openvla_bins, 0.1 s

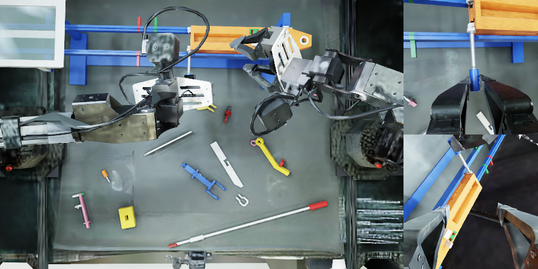R 77 -146 562, -73 -30 61, -45 -46 -76, 60. L -31 -114 638, 24 -47 85, 97 2 -25, 11. Camera 839, 0 -2 -100

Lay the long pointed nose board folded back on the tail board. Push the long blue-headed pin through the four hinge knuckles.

128 128 128 128 128 128 255 128 127 128 128 128 128 0
